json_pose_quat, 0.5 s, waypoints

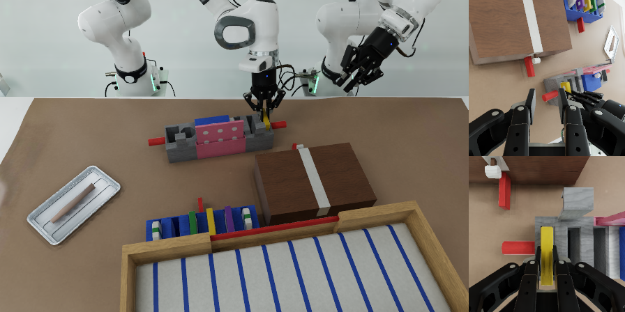R 324 92 98, 37 6 -93, 17 -98 0, 17. L 354 300 255, 37 -59 -72, -8 -79 60, 30. Camera 1060 -13 860, -60 1 -80, 1 100 0
{"right": {"position": [0.324, 0.092, 0.098], "rotation": [0.016, -0.978, -0.085, -0.190], "gripper": 0.017}, "left": {"position": [0.354, 0.300, 0.255], "rotation": [0.322, 0.927, 0.022, 0.190], "gripper": 0.030}}

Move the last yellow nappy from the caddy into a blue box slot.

{"right": {"position": [0.323, 0.088, 0.154], "gripper": 0.000}, "left": {"position": [0.354, 0.299, 0.254], "rotation": [0.322, 0.927, 0.021, 0.190]}}
